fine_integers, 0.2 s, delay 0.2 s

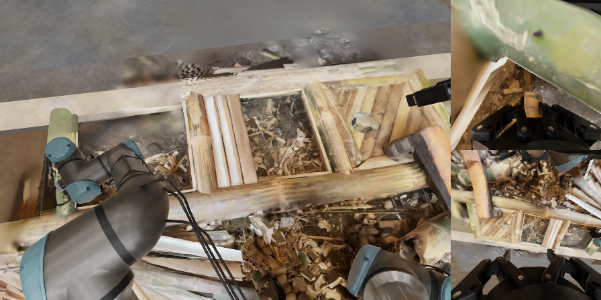R 372 -272 592, 48 -2 -88, 3 100 -1, 88. L 710 522 23, 0 0 -100, 94 34 0, 33. Camera 169 238 1041, 45 -18 -87, -37 -93 0
37173,-27235,59187,355,26407,-212,8759,71015,52170,2272,-18062,-25659,22,3277

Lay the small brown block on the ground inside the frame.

37174,-27236,59190,355,26406,-212,8760,71021,52157,2272,-18018,-25690,22,5980
